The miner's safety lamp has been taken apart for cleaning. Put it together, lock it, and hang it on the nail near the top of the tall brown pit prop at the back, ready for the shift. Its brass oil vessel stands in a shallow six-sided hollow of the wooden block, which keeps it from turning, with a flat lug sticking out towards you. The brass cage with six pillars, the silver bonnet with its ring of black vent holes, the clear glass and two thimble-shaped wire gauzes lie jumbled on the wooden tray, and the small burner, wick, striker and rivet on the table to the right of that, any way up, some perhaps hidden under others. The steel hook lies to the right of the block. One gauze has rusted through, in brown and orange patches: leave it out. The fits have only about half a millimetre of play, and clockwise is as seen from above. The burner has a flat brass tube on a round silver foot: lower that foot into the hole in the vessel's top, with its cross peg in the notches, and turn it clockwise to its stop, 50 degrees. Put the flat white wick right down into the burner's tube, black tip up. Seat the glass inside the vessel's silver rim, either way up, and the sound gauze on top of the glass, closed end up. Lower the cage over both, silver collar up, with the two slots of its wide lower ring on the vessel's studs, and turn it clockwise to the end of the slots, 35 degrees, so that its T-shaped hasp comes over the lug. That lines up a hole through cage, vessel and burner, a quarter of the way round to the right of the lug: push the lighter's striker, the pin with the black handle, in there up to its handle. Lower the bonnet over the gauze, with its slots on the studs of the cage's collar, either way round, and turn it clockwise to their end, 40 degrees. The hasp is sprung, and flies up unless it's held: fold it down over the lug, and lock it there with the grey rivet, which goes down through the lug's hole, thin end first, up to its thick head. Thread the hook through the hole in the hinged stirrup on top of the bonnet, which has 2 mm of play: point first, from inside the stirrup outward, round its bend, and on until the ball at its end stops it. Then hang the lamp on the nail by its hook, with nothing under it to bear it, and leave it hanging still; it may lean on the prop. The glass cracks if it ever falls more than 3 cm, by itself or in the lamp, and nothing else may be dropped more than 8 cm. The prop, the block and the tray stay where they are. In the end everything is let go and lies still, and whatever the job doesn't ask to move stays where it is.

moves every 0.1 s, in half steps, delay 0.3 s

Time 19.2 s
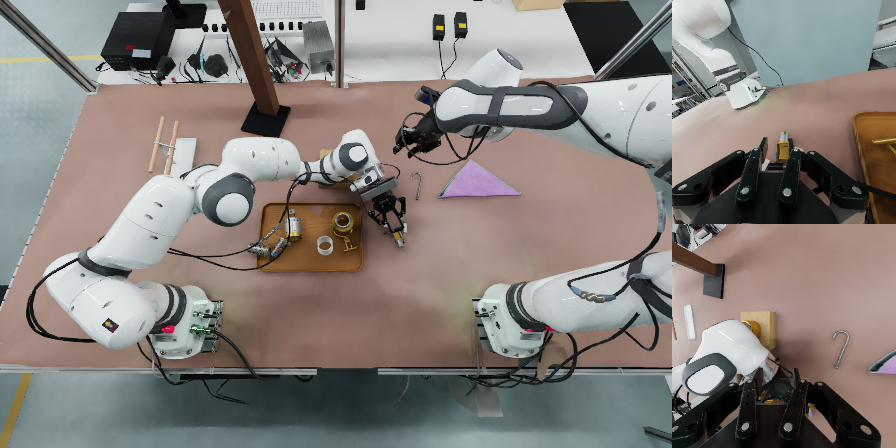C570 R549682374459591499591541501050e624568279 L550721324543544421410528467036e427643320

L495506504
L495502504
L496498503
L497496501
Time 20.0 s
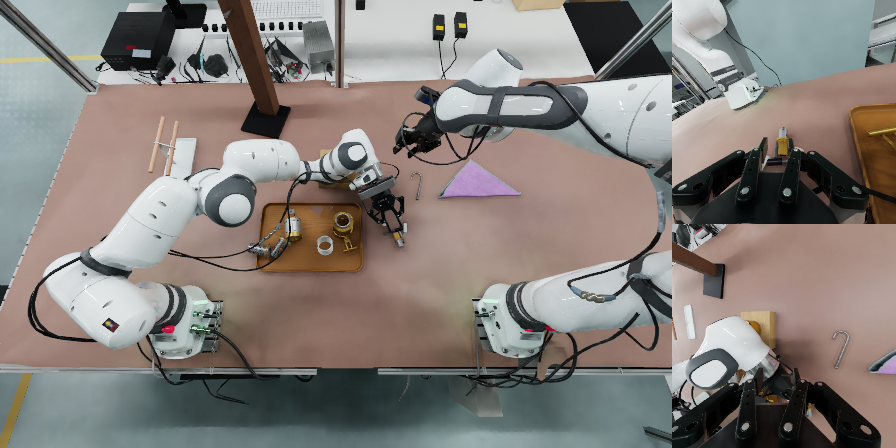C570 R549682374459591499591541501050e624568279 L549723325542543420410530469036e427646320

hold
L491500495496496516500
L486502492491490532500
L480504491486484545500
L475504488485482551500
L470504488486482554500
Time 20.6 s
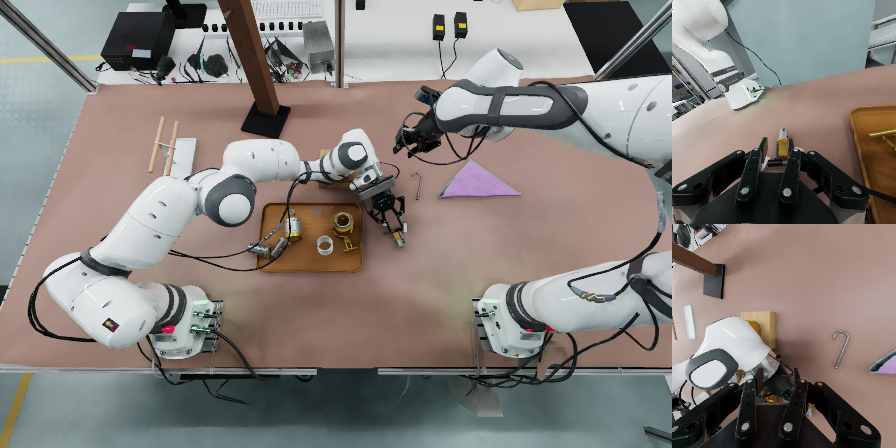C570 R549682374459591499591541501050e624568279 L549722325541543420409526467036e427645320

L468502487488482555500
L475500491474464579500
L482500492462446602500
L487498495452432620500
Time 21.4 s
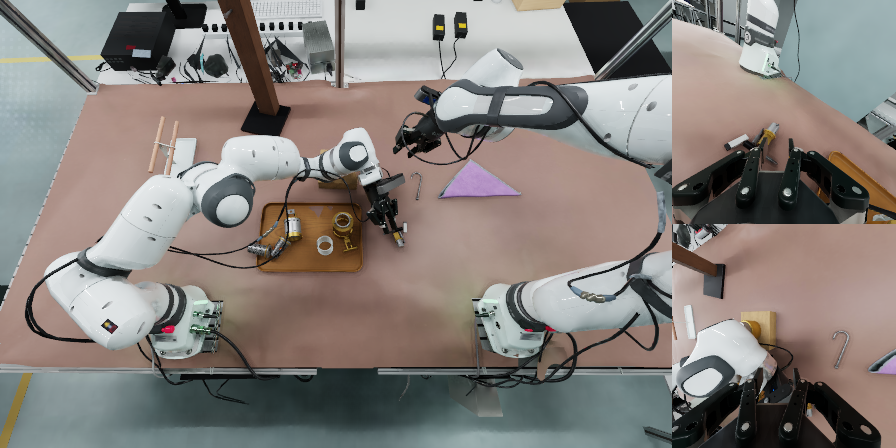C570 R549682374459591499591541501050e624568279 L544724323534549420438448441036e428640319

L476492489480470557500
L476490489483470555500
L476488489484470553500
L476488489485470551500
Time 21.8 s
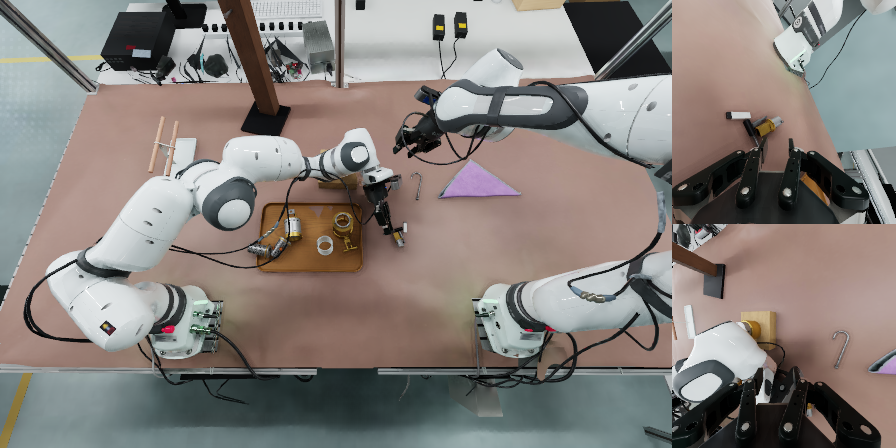C570 R549682374459591499591541501050e624568279 L543724322532551420472425441036e429637318

L476486489485470551500
L476486489487470552500
L478486490488470551500
L481486489488468551500
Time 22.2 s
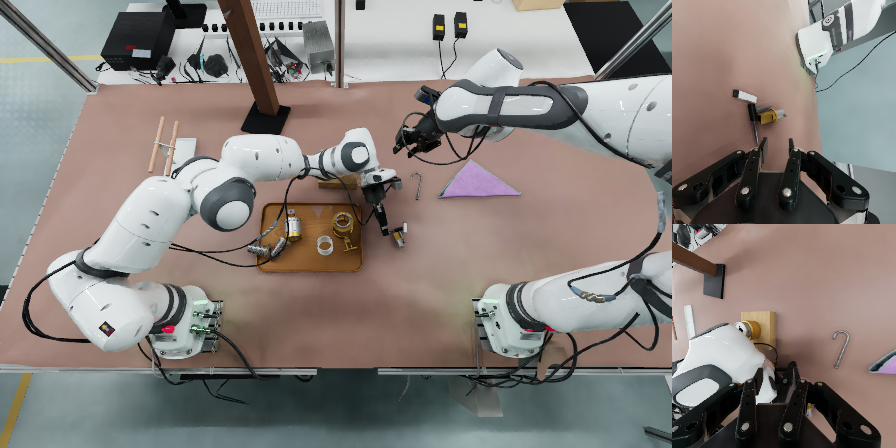C570 R549682374459591499591541501050e624568279 L539724321527554420503417445036e429634317

L483486490489466549500
L484488491491464550500
L485488494491464550500
L489488496492462548500
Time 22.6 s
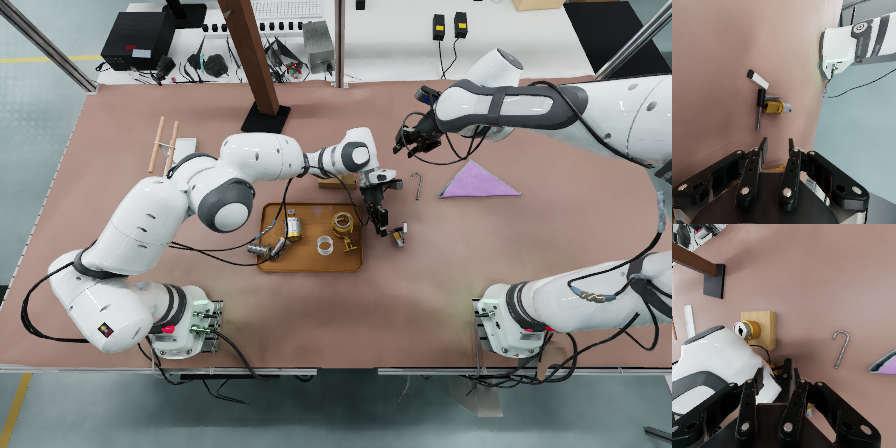C570 R549682374459591499591541501050e624568279 L536724320524556421527418450036e429631315

L493488496493460546500
L497488498494458544500
L500488500496456544500
L509490505497452542500
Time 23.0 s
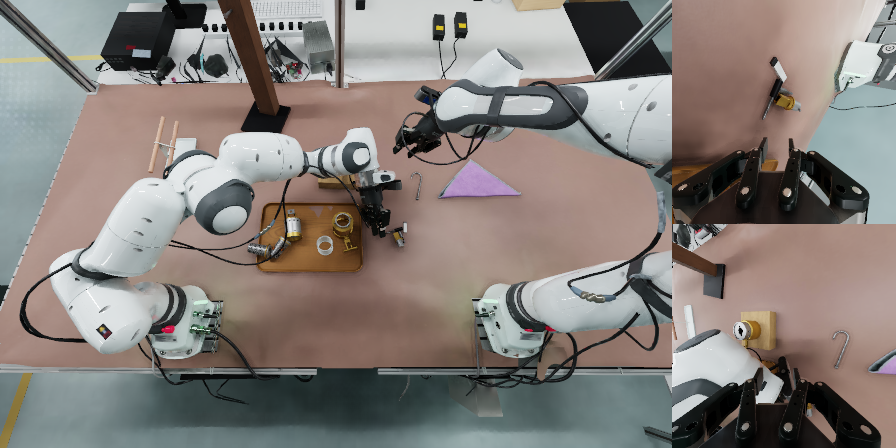C570 R549682374459591499591541501050e624568279 L534724319521559422553426459036e430627314

L513490505498450540500
L520492509498448536500
L524492511498446533500
L532490513498444529500
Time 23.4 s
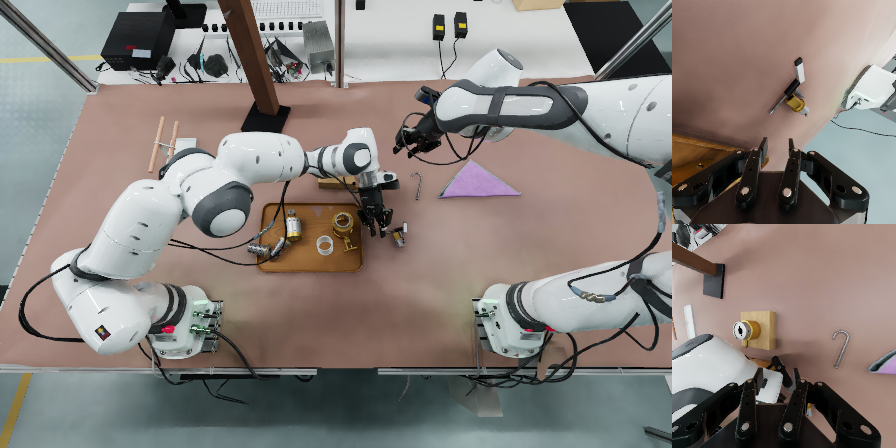C570 R549682374459591499591541501050e624568279 L534723319522562425577442474036e431623311

L535490515499442527500
L541488516498440524500
L541488516497444519500
L532488516497454514500
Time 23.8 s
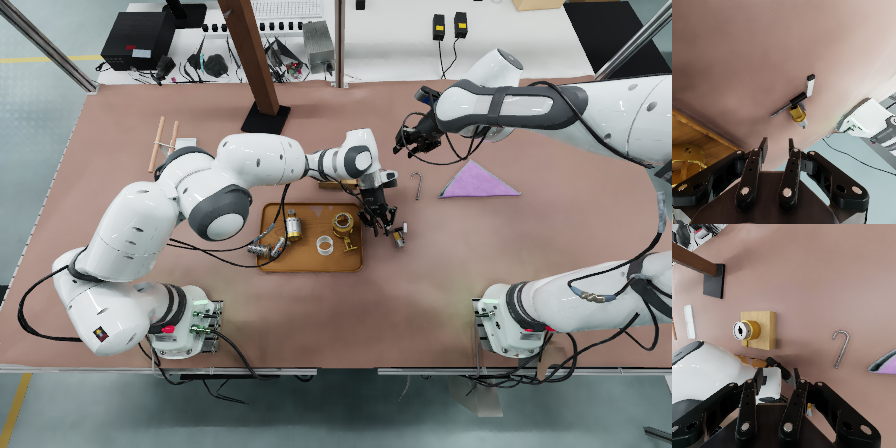C570 R549682374459591499591541501050e624568279 L539723320529566430589454494036e431620309

L525492516496460511500
L522494519496466507500
L520496518497468505500
L520498518497472505500
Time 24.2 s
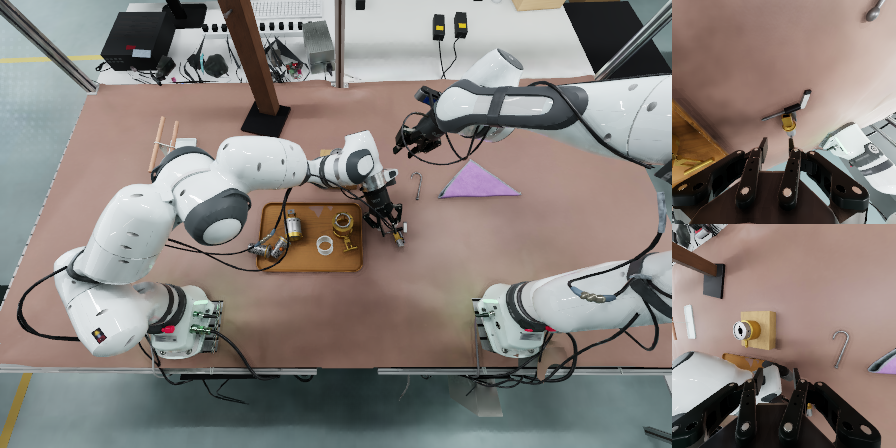C570 R549682374459591499591541501050e624568279 L545723320537567436592462513036e432618307

L518498517497472505500
L521496516497472505500
L518498517498476503500
L513498514498480503500
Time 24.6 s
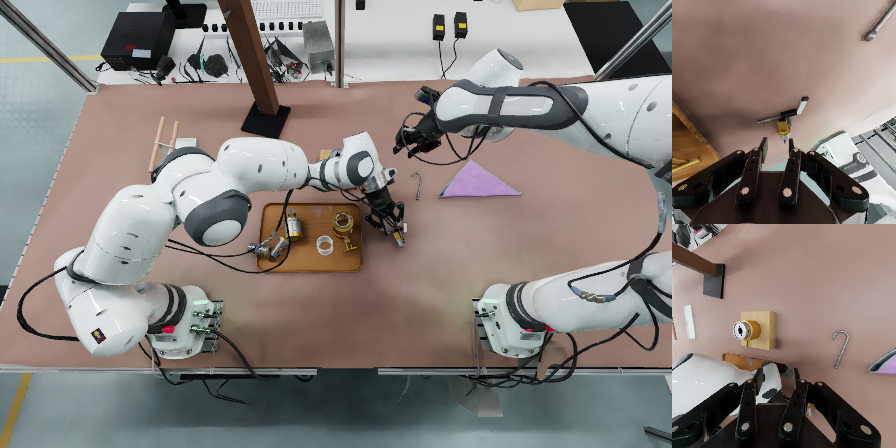C570 R549682374459591499591541501050e624568279 L547723322541567438591464521036e432617306

L507498513499484502500
L505498512499486502500
L505498512500486500500
L505498512500486500500
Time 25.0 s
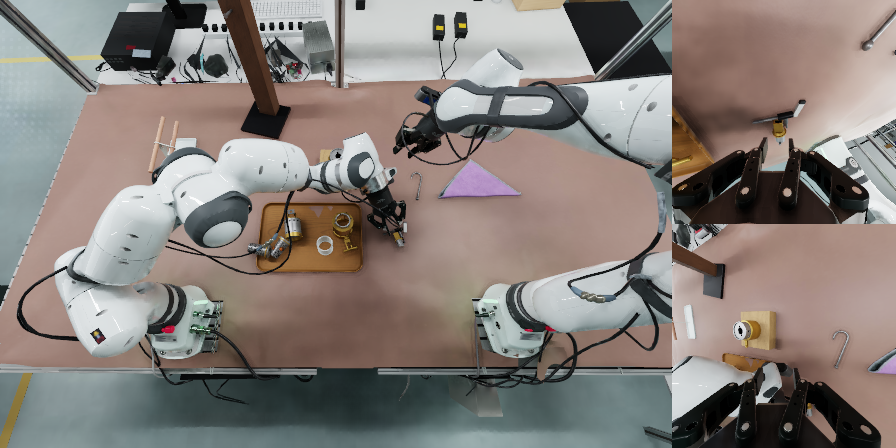C570 R549682374459591499591541501050e624568279 L549723322544567440590466527036e433617306

L502498508502490501500
L498494503
L497492501
L498492499
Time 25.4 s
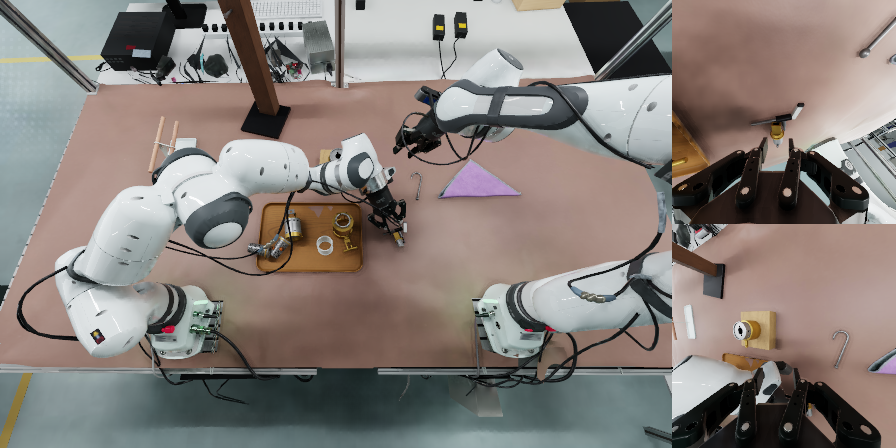C570 R549682374459591499591541501050e624568279 L550724324547567442588466531036e433617305

L498496499
hold
hold
hold
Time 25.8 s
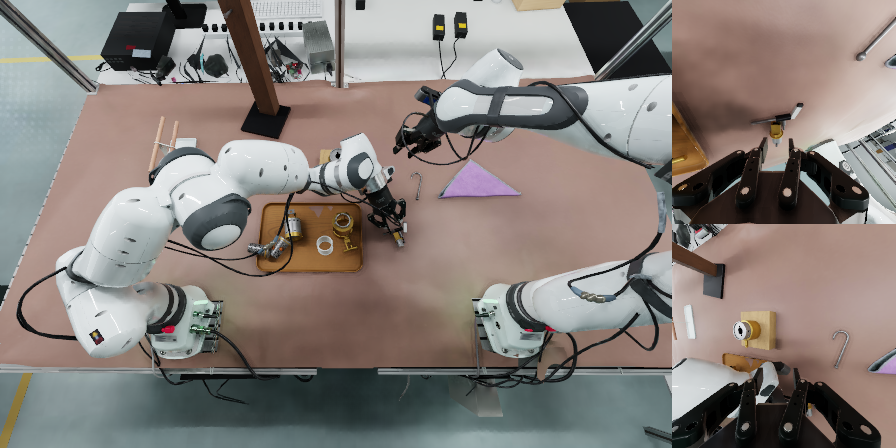C570 R549682374459591499591541501050e624568279 L550723324547568443588466532036e433616304

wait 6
L505514498
L506524497
L510534494
L513538493
L515534494500500496500
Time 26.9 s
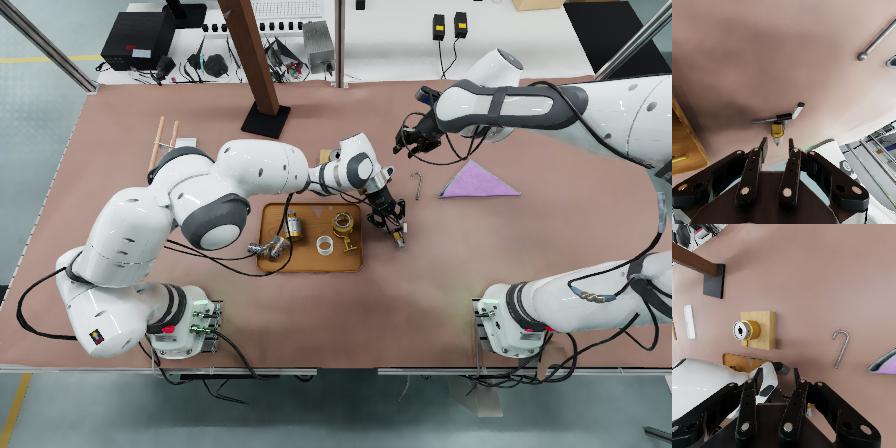C570 R549682374459591499591541501050e624568279 L549723323547568443588466532036e433616304

L516524495
L517518498501502494500
L516510500501502494500
L515504502501502494500
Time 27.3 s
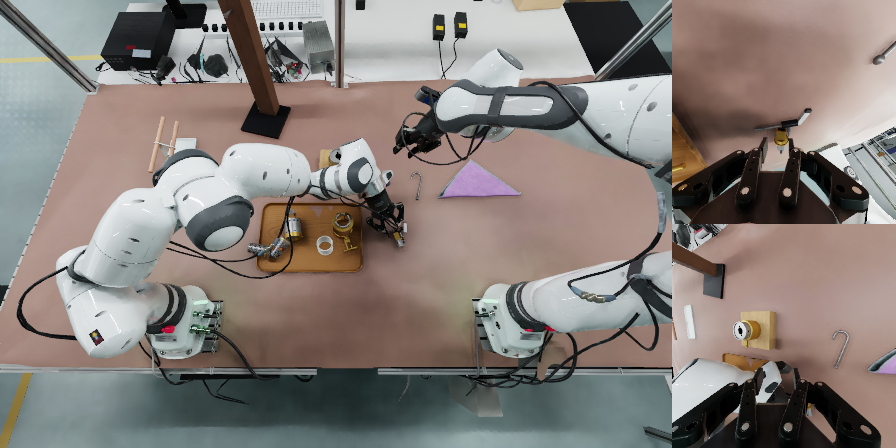C570 R549682374459591499591541501050e624568279 L549728322546568444589467533036e434617304

L515502502501502494500
L514500503500502496500
L513504501
L514508499
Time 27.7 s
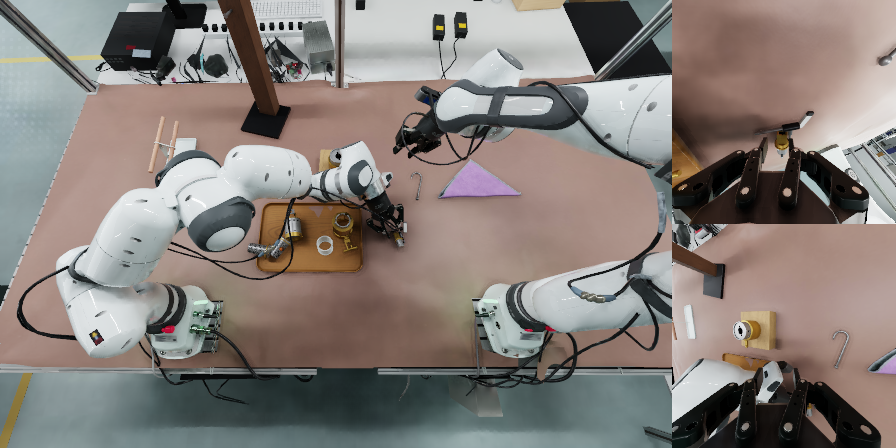C570 R549682374459591499591541501050e624568279 L549729322547568444588467533036e434618304

L513512498
L513514498
L512512500
L512510500
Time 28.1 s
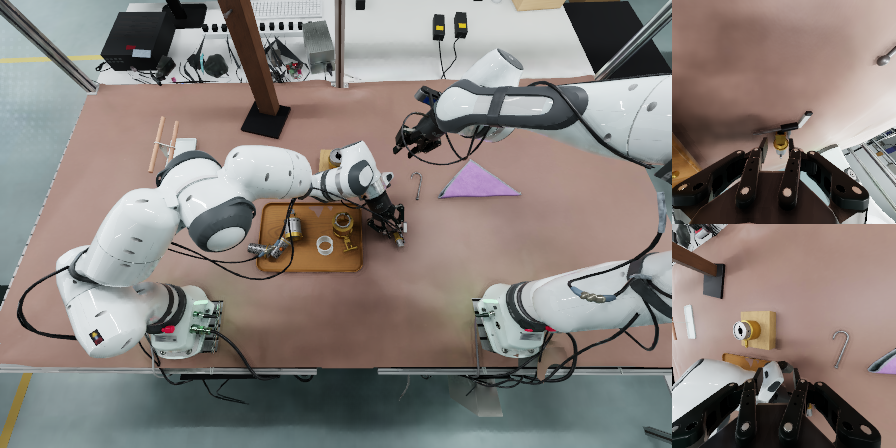C570 R549682374459591499591541501050e624568279 L550730322547568444588467533036e434619304

L512508500500502496492
L511506501500502496492
L509506500500502496489
L509504500
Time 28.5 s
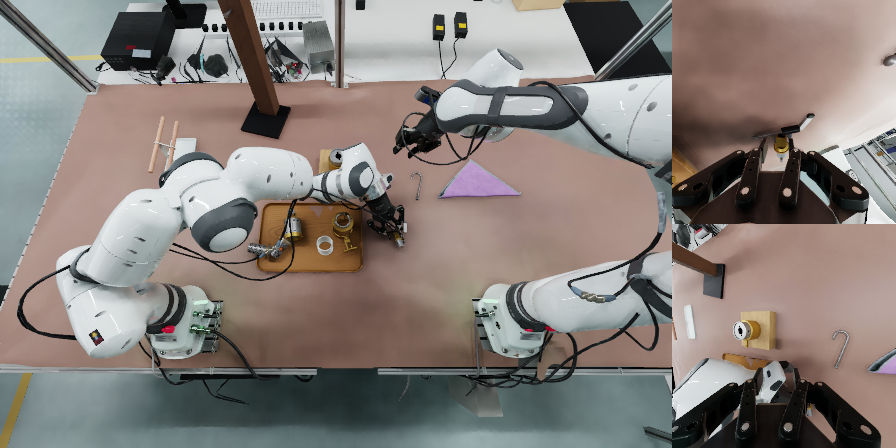C570 R549682374459591499591541501050e624568279 L550731321547568444588467533035e435620304

L509502500
L509502500
L508502502
L508502502
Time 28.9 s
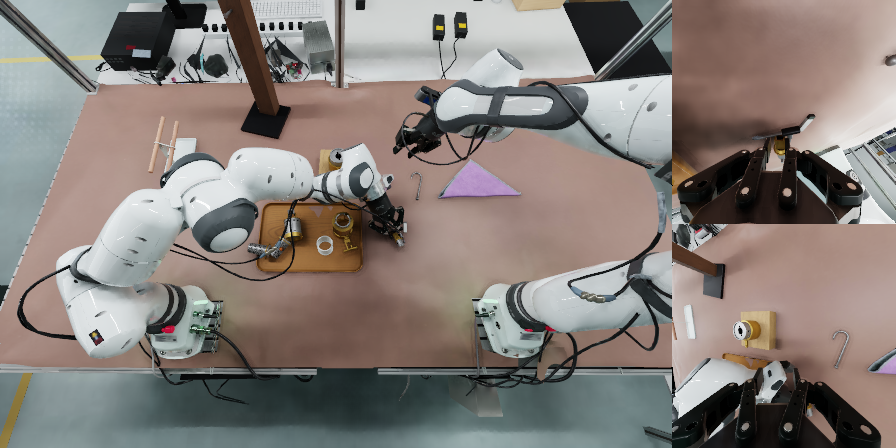C570 R549682374459591499591541501050e624568279 L550732321547568444588466533024e435620304

L505502503
hold
hold
hold
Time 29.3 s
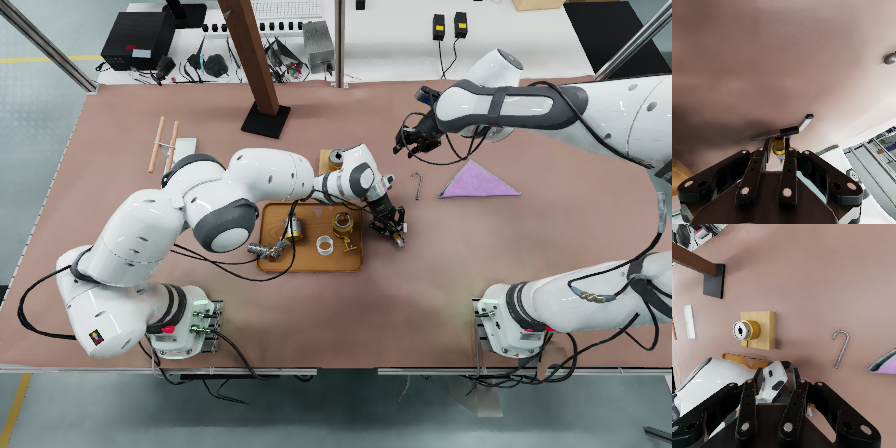C570 R549682374459591499591541501050e624568279 L551732321547568444588465532024e435621304

L497498501500500500476
L497498501500500500476
L498498499500500500478
L498498499500500500482
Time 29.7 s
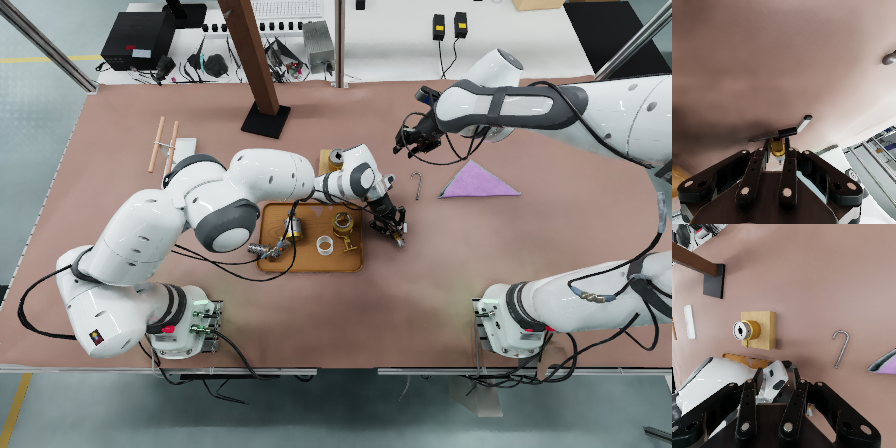C570 R549682374459591499591541501050e624568279 L552732322548567444588465532023e435622305

L497498496500500500482
L497498498500500500482
L497498498
L497500498
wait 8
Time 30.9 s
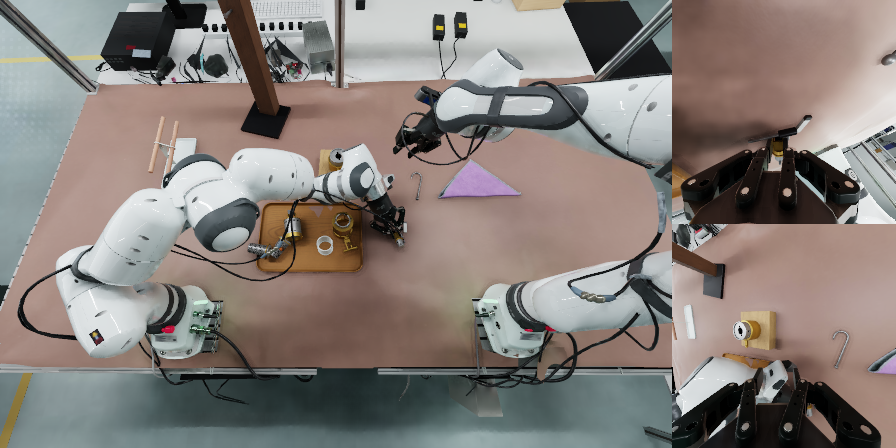C570 R549682374459591499591541501050e624568279 L552732322548567444588464532018e435622305

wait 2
L497494498
L499490497
L500484496
L501478494
L504470493
L504464493
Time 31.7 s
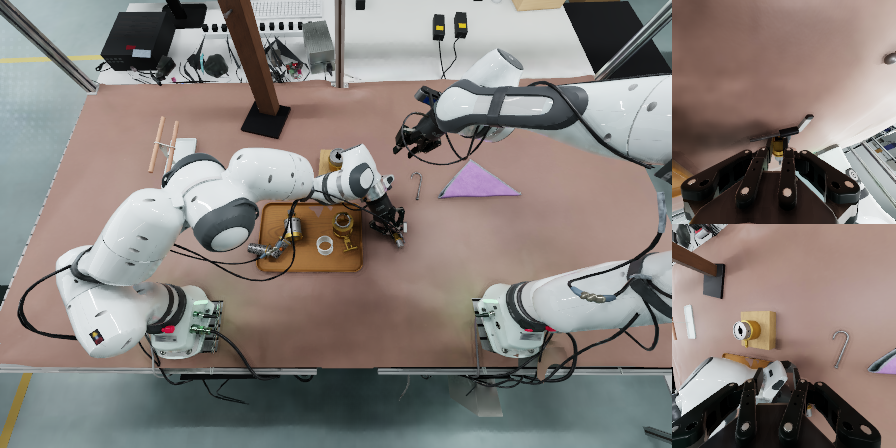C570 R549682374459591499591541501050e624568279 L551732321548567443588465532018e435621305

L503458490
L503454490
L502448492
L503444495
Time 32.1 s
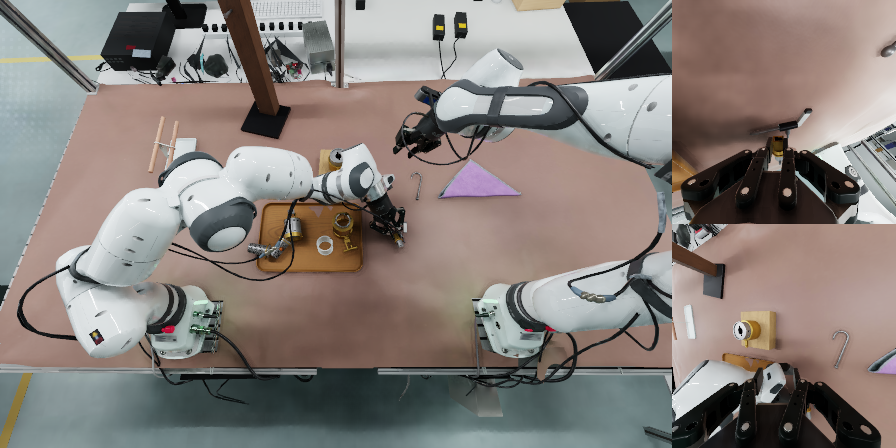C570 R549682374459591499591541501050e624568279 L551729320548567443588464532018e434618304

L500420504514496508490
L499398511529492514490
L491378520542490519490
L482368524552490522490
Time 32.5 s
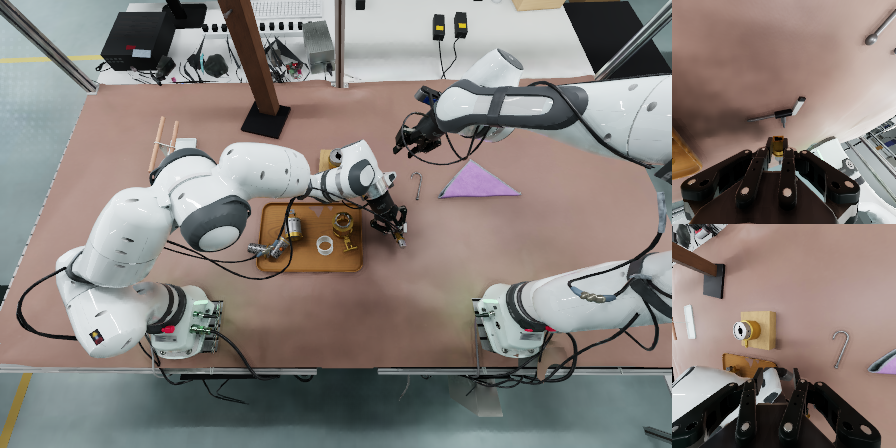C570 R549682374459591499591541501050e624568279 L552722319549567444587463531018e433612301

L472364530554488523490
L463368539554488523490
L454376550553488525490
L452380558553488525490
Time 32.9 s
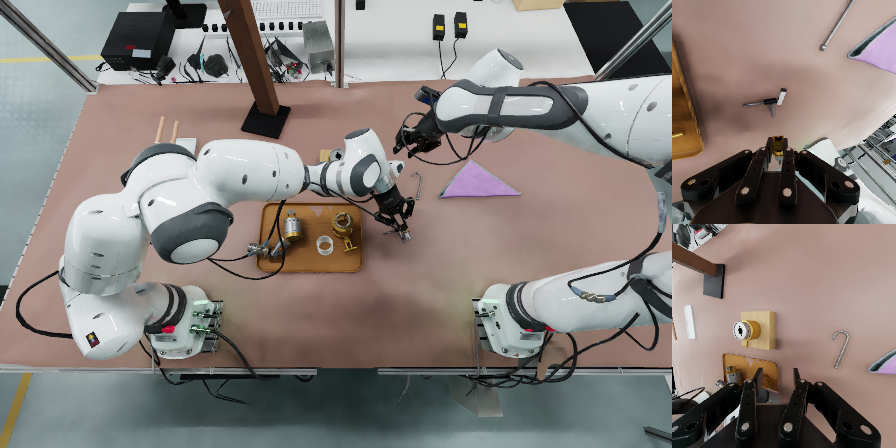C570 R549682374459591499591541501050e624568279 L552707322547578459588462528018e430601294

L450384570554488523490
L449384575554488523490
L444390585555488521490
L437392589552488522490
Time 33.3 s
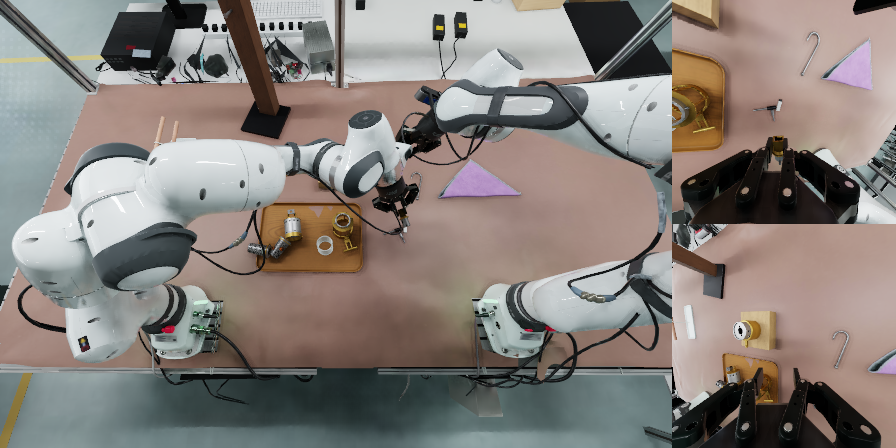C570 R549682374459591499591541501050e624568279 L547688328539591483591465522018e424588283

L436410586547488522490
L437422581541488521490
L440434579538488519490
L459452557529490514490
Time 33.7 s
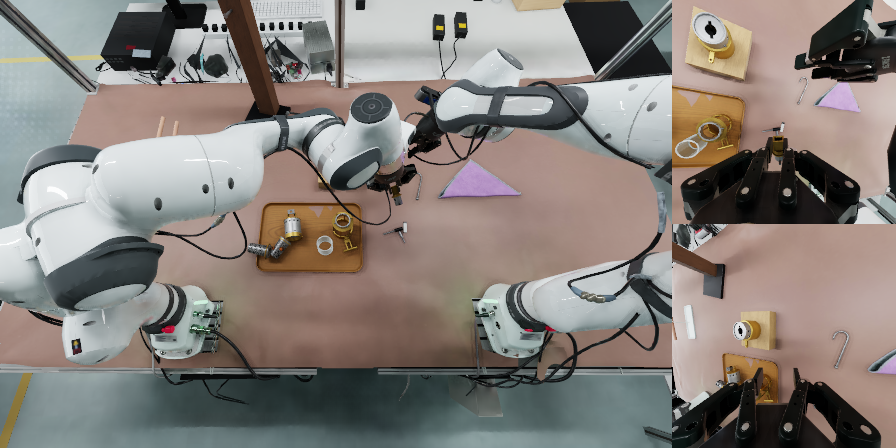C570 R549682374459591499591541501050e624568279 L539673340530595509593468517018e418582277

L458458559529490514490
L452460565531490515490
L444458576536490518490
L457460561527490513490
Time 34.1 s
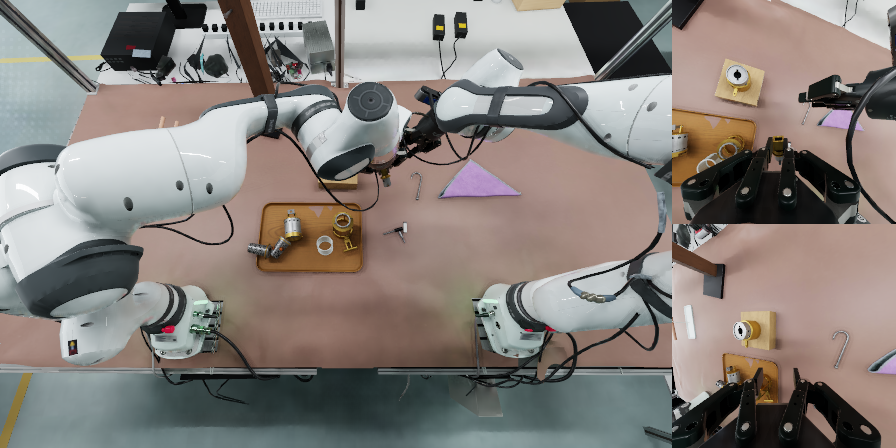C570 R549682374459591499591541501050e624568279 L531666350523594524595473515018e414579275

L454464562530490512490
L449468568532490513490
L443470578537490516490
L460472560531492510490
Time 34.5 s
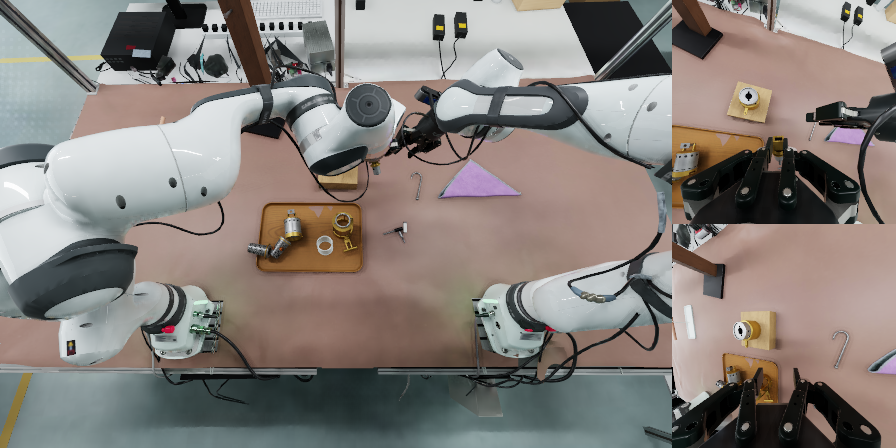C570 R549682374459591499591541501050e624568279 L524664359517592536596477514018e413578275

L461478563531492510490
L460486567535492510490
L455492578539490512490
L456504579541490513490
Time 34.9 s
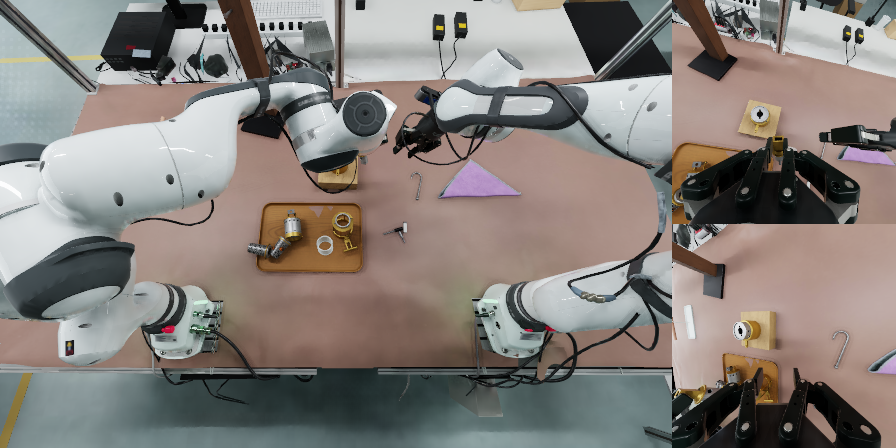C570 R549682374459591499591541501050e624568279 L515664367509588547598483514018e412577275

L460516581542490514490
L469520577542492514490
L478532572544492515490
L486540567548492517490
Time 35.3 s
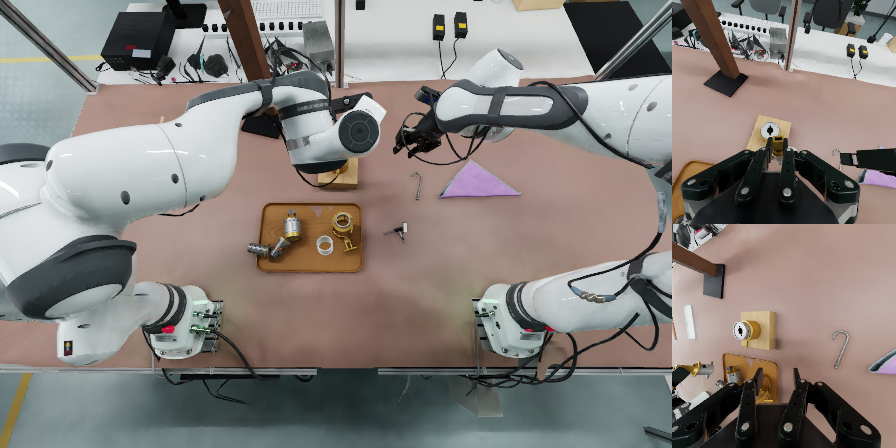C570 R549682374459591499591541501050e624568279 L505668377499580560598489515018e413578274

L496534562545494514490
L507534554545494514490
L515528547543496513490
L518518542542496512490
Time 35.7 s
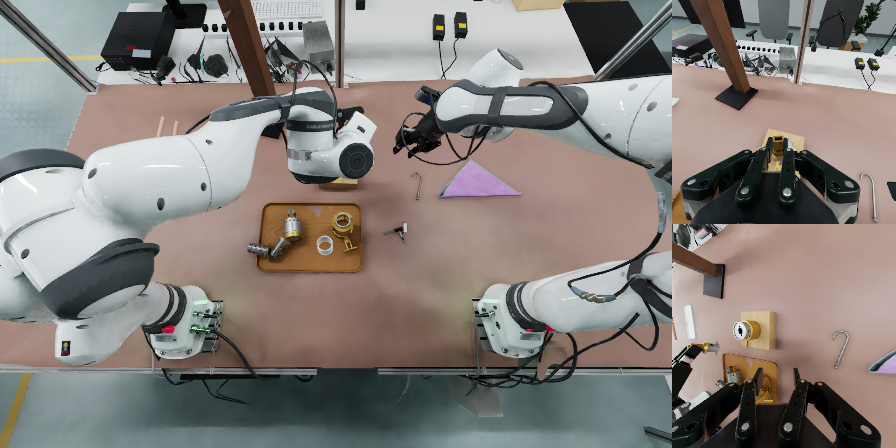C570 R549682374459591499591541501050e624568279 L497678384489570571598496518018e418581274

L523506540540496511490
L526486540535498508490
L531474540529500505490
L534466537527500501490
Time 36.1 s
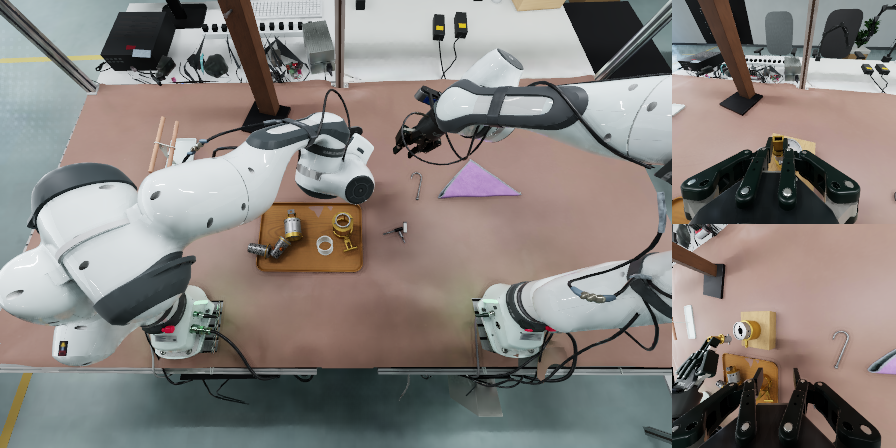C570 R549682374459591499591541501050e624568279 L495690385483561577598501520018e426587272

L532464536523500499490
L532460534523500499490
L531464531523502499490
L531470531522502498490
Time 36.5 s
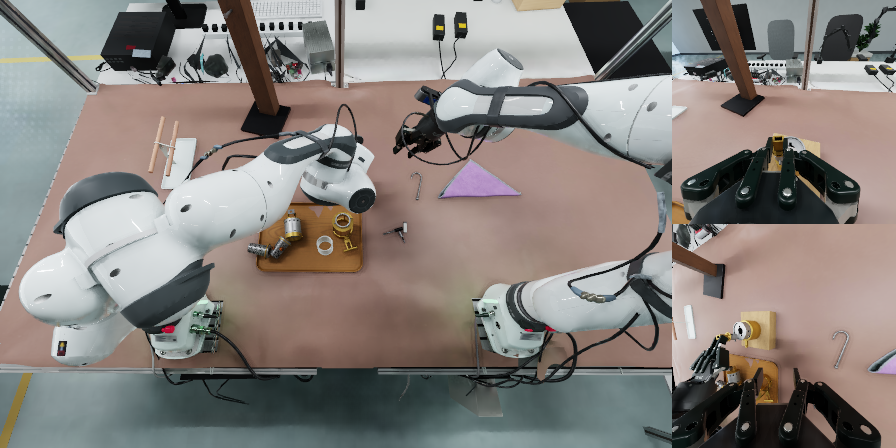C570 R549682374459591499591541501050e624568279 L494693386481558579598503521018e430590272

L531472531522502498490
L531476531521502500490
L530480528521502500490
L530480528521500500490
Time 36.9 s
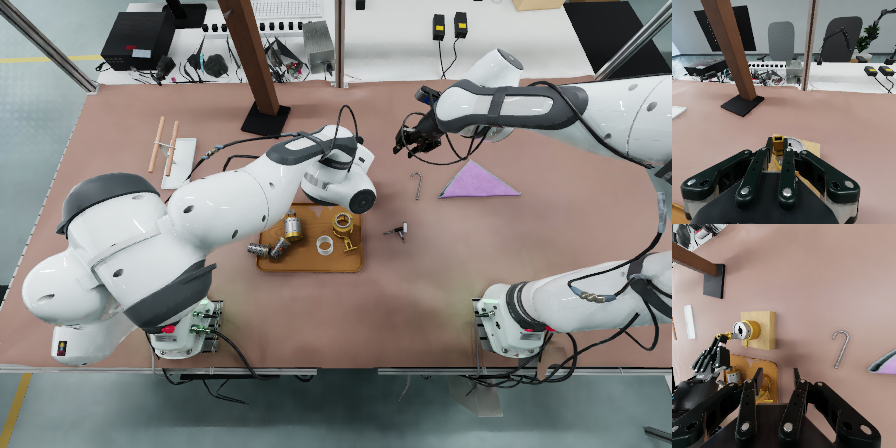C570 R549682374459591499591541501050e624568279 L495693387481557580598502521018e430591272

L530480528519500499490
L530480528519500499490
L528480527519500499490
L528480527519500499490
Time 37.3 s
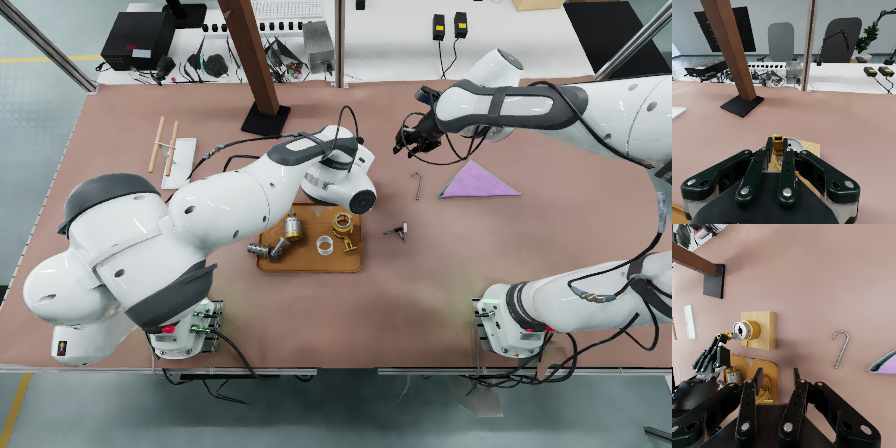C570 R549682374459591499591541501050e624568279 L495693387481557580598503521018e430591272

L528480527519500499490
L528478524517502498490
L523478520514502499490
L517474511510502499490
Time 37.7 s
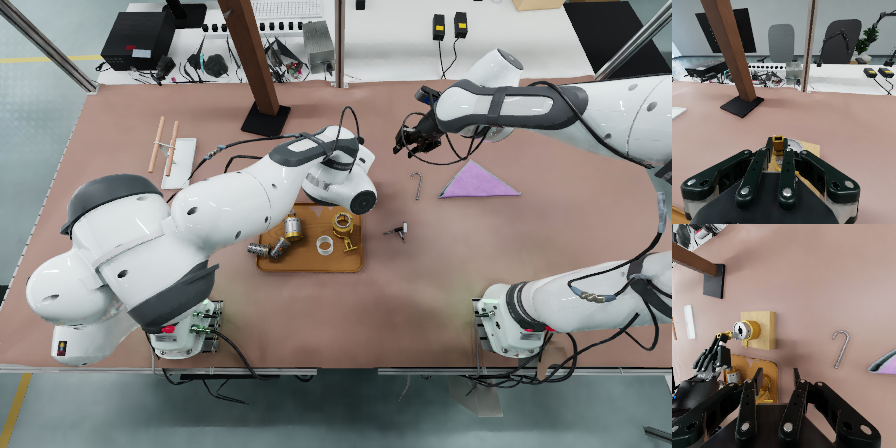C570 R549682374459591499591541501050e624568279 L495694388481556581598502522018e431592272

L509476505
L500482500
L495492497
L491498495
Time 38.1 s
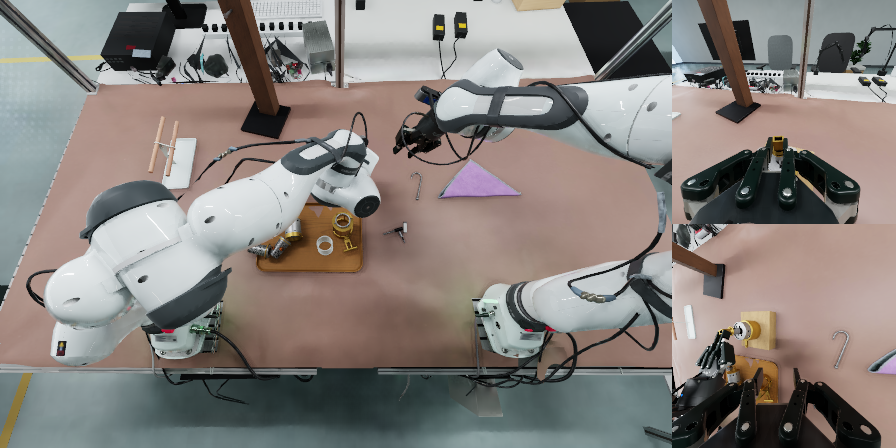C570 R549682374459591499591541501050e624568279 L499692391482549585598500521018e434595271

L492500493
L492502493
L492502493
L492502493
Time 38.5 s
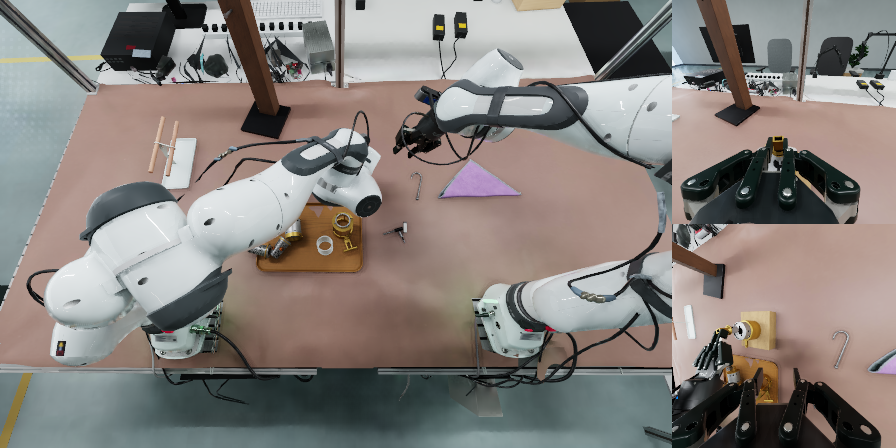C570 R549682374459591499591541501050e624568279 L499691391482549585598500521018e434595271

L494502494
L497502494
L500504496
L502504497
L503504499
L503502502
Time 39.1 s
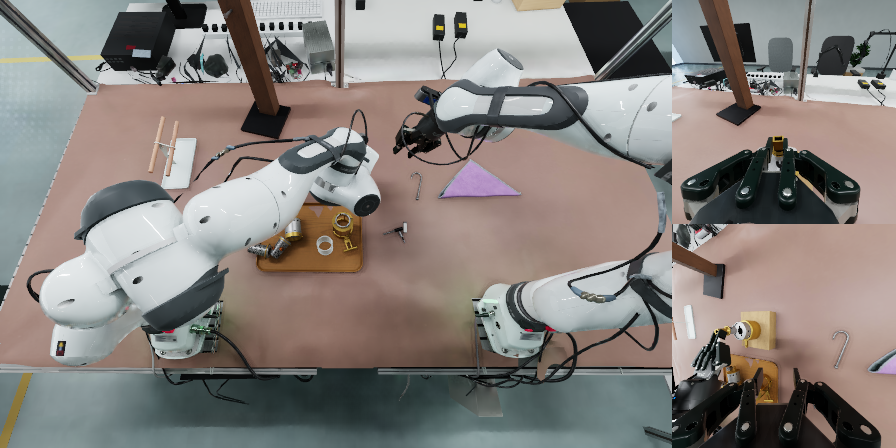C570 R549682374459591499591541501050e624568279 L498690390482550585598500521018e433594271

hold
L503502504
L503500504
L503500504
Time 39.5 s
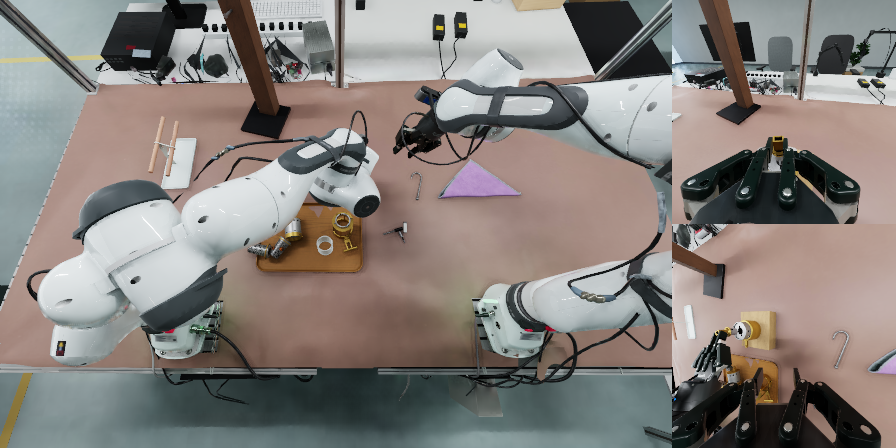C570 R549682374459591499591541501050e624569279 L498691390482550585598500521018e433594271

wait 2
L503500502
L503500502
R500500525500486500500 L503500502
R499500552501470498500 L503500502
R499500577500458500500 L503500502
R494504597497450501500
R493510608495446502500
R491514612495446502500
R489516585495460504500
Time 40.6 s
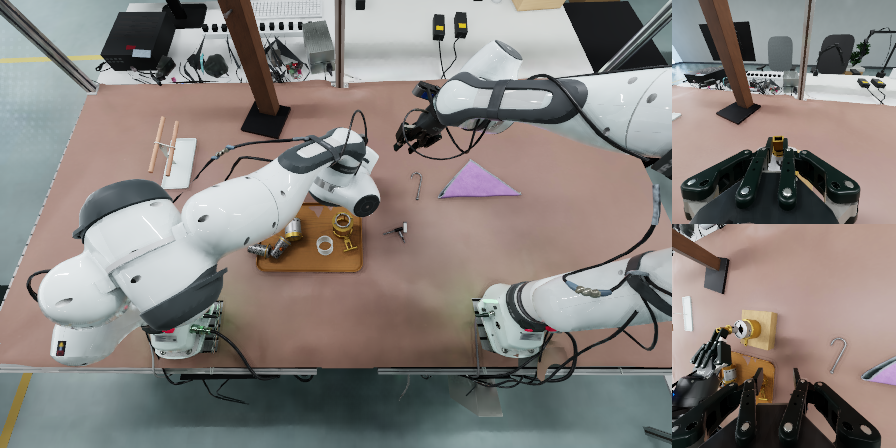C570 R550680378461592497591539512050e624570283 L498691390482550585598500521018e433594271

R489514578495462504500
R492510569496462503500
R493504562496462503500
R493500549496472503500
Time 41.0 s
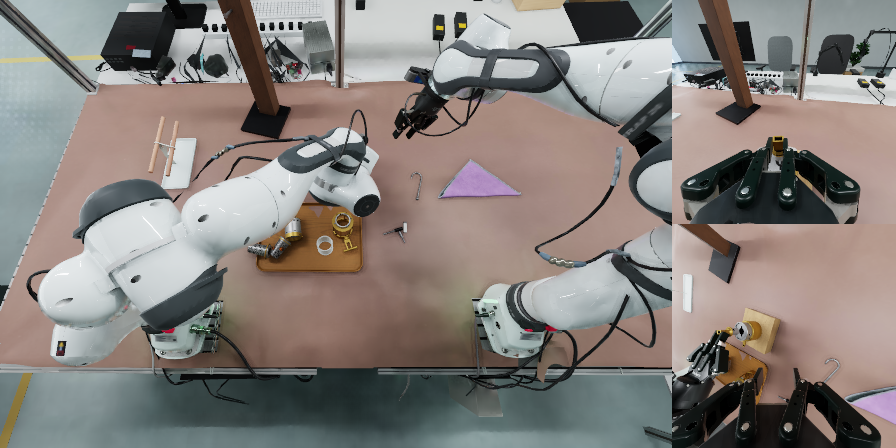C570 R550682392463592487586539532050e622576298 L498691390482550585598500521018e433594271

R495504545498476503500
R498506540499476502500
R498506536497476501500
R499506534497478501500
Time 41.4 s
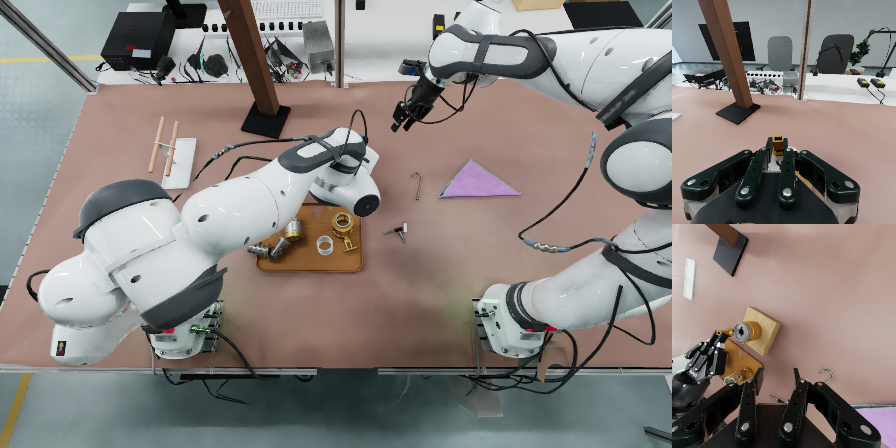C570 R549681398465592482581540542050e621581306 L498691390482550585598500521018e433594271

R500506532496480503500
R500508532498480503500
R501508530496480503500
R501508528496482503500
